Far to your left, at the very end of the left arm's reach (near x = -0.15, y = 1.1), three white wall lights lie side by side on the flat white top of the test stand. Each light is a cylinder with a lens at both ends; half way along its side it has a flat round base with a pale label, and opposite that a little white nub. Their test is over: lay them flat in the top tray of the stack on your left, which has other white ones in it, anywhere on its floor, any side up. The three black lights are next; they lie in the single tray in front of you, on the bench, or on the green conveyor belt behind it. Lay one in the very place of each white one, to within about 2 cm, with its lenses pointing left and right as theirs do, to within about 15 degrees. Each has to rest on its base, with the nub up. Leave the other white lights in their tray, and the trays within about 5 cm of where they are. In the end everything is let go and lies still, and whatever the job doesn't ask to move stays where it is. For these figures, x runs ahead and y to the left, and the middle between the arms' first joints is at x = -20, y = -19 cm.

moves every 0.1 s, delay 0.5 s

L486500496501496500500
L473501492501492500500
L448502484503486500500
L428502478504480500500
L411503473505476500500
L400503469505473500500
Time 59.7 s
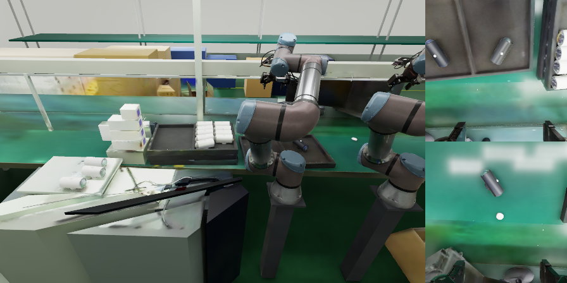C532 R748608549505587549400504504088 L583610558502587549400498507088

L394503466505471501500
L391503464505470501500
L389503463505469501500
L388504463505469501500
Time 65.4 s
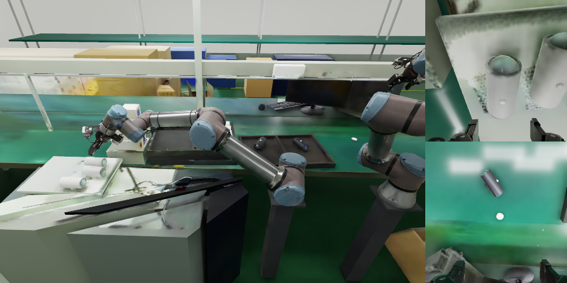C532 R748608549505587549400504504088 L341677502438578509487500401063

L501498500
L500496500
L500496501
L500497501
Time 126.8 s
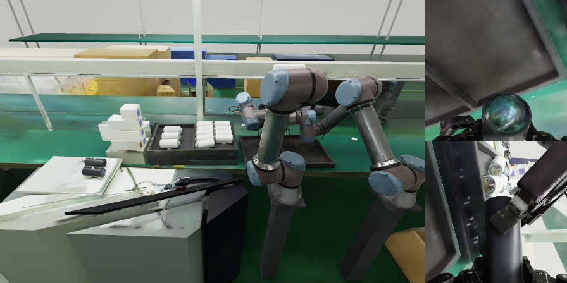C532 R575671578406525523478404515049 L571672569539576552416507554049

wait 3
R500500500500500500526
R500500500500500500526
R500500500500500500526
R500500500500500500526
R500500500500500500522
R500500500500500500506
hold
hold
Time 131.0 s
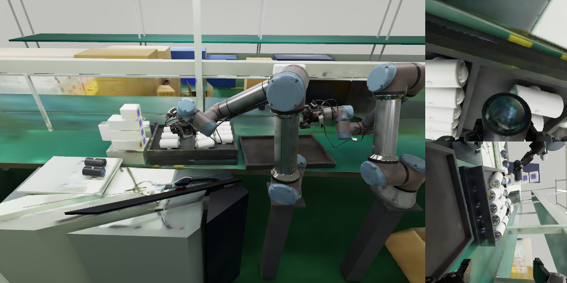C532 R620659567406525524478404515075 L456662525481577561406504466049

L391511439499470500490
L391512439499470500490
L391513440499470500490
L391515440499470500490
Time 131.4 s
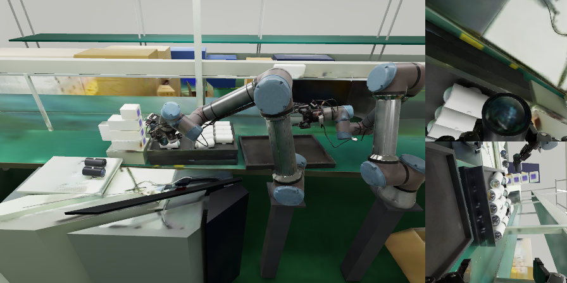C532 R620659567406525523478404515075 L429663511467577554417503444049

L391516441499470501490
L391517441499470501490
L391518441499470501490
L392519441499470500490
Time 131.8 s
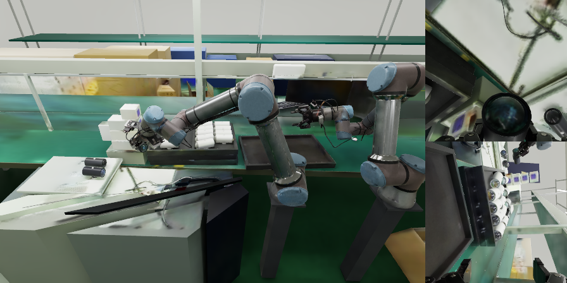C532 R620659567406525524478404515075 L403665497454578543433503425049

L392521441499469500490
L393522442499469500490
L406538450499473500490
L419554458499478500490
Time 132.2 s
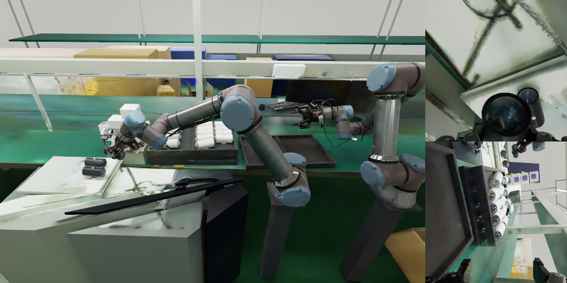C532 R620659567406525524478404515075 L376668483445578530454502411049

L444560471500485500490
L465562482500491500490
L481550489500495500490
L491537494
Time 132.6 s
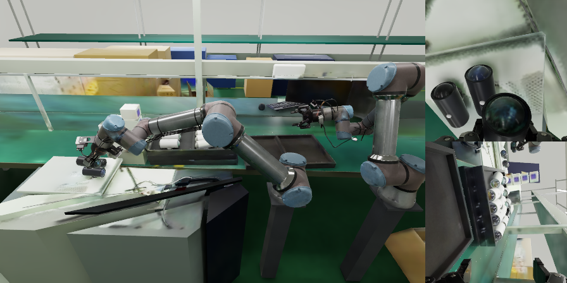C532 R620659567406525524478404515075 L350673470439578515478501403049

L496526497
L498518498
L499512499
L500508499
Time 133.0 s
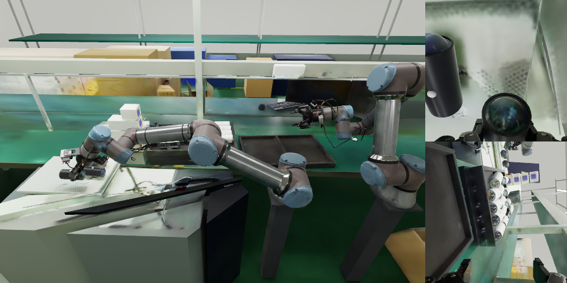C532 R620659567406525524478404515075 L334685462437578505492500400049

L500506499
L500504499
L500504499
L500503499
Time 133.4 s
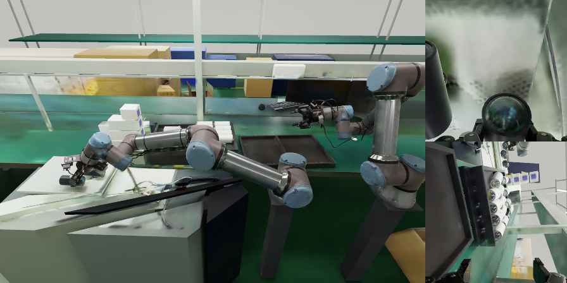C532 R620659567406525524478404515075 L332692461437578505493500400049

L500503499
hold
hold
hold
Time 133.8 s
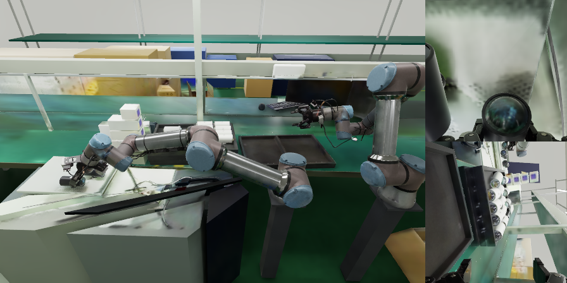C532 R620659567406525524478404515075 L332693461437578505493500400049

hold
hold
L500499500500500500521
L500499500500500500521
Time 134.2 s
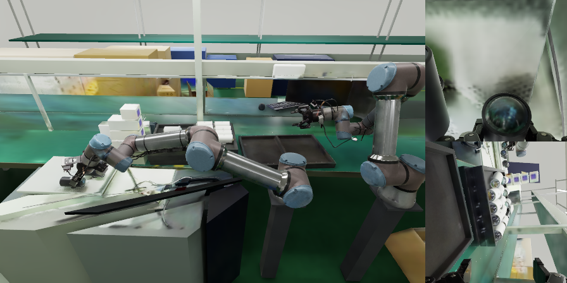C532 R620659567406525524478404515075 L332694461437578504493500400049

L500499500500500500521
L500499500500500500521
L500499500500500500515
hold
hold
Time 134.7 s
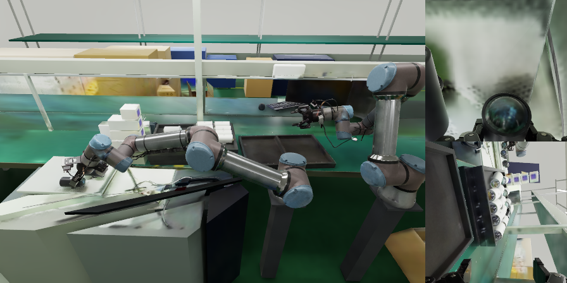C532 R620659567406525524478404515075 L332694461437578504494500400049

hold
hold
hold
hold
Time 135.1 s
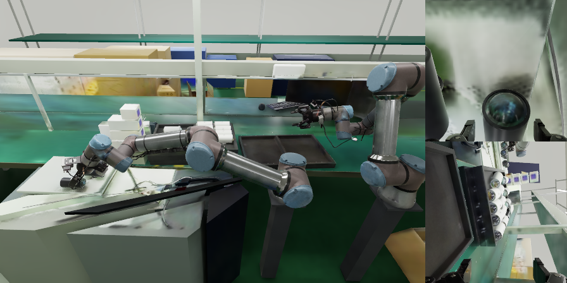C532 R620659567406525524478404515075 L332694461437578504494500400070

hold
L502487500
L503476500
L511456502
L518440505
L535435514
L550433523500499499500
L560440529
L565446532
L558457528
L549466524
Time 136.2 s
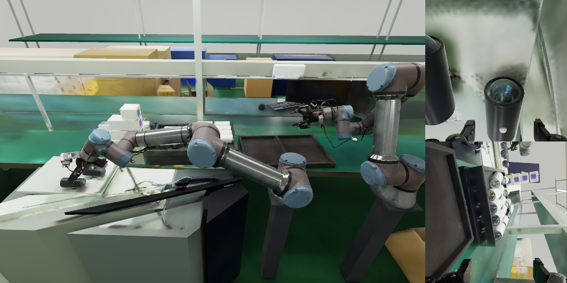C532 R620659567406525524478404515075 L334685461437578504494500400070

L534478516
L521487510
L512493506
L506497504
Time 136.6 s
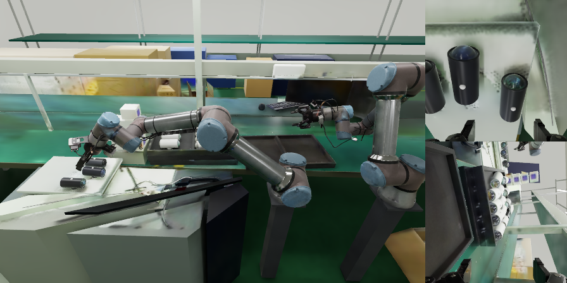C532 R620659567406525524478404515075 L347670467438578504494500400070

L503499502
L501500502
hold
hold
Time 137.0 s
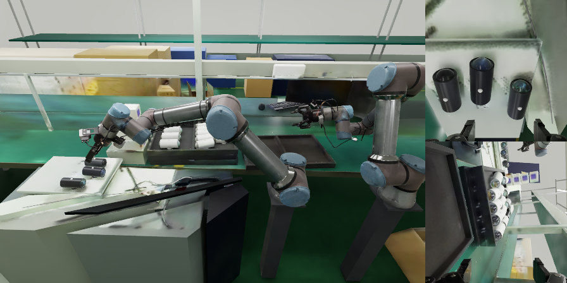C532 R620659567406525524478404515075 L356663471438578504495500400070

hold
hold
hold
hold
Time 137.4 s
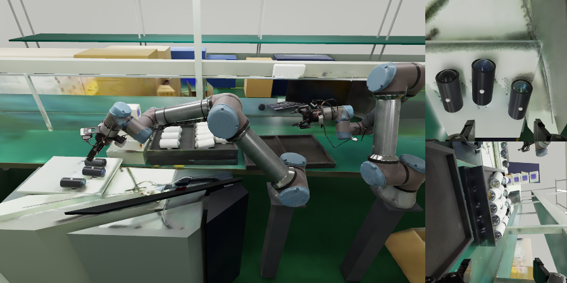C532 R620659567406525524478404515075 L357663472438578504495500400070

hold
hold
hold
hold
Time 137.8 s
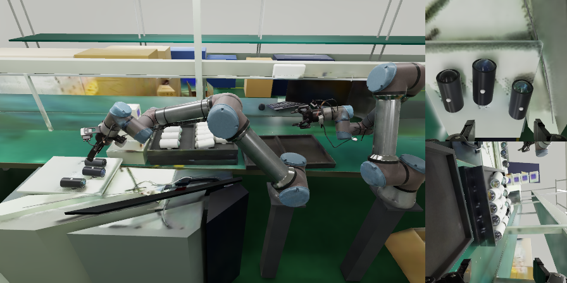C532 R620659567406525524478404515075 L357663472438578504495500400070

hold
hold
hold
hold
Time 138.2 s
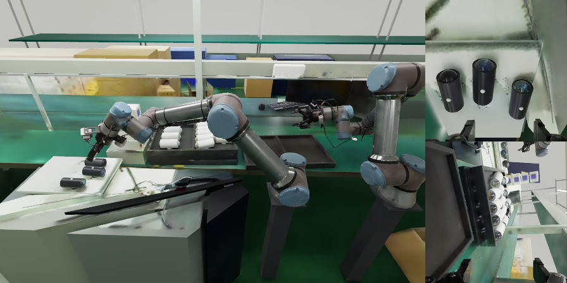C532 R620659567406525524478404515075 L357663472438578504495500400070

hold
hold
hold
hold
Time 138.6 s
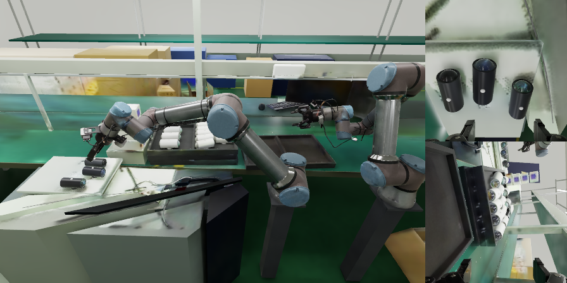C532 R620659567406525524478404515075 L357663472438578504495500400070

done
